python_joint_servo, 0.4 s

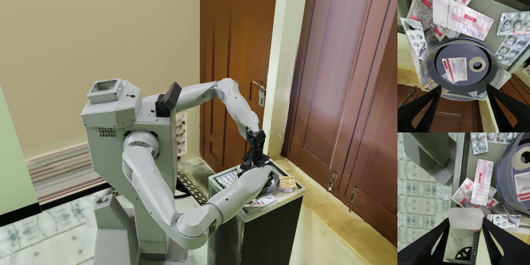R joints -86 -60 88 108 -17 -6 87, 490 -184 63, -23 26 -94, 75 66 -1, 61. L joints 96 29 -94 -102 -5 32 91, 540 -13 96, 12 10 -99, -74 67 -2, 90. Torso joints -502. Base. Head -6 47. Camera 311 -1475 1309, -3 82 -56, 100 4 0
right.servo_j([-1.497, -1.049, 1.534, 1.893, -0.303, -0.113, 1.516])
right.gripper.move(0.061)
left.servo_j([1.677, 0.501, -1.646, -1.787, -0.080, 0.550, 1.596])
left.gripper.move(0.090)
torso.move(-0.502)
base.move(0.000, 0.000, 0.000)
head.move(-0.100, 0.827)

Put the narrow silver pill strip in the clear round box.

right.gripper.move(0.057)
left.servo_j([1.701, 0.536, -1.668, -1.903, -0.001, 0.621, 1.561])
head.move(-0.100, 0.829)
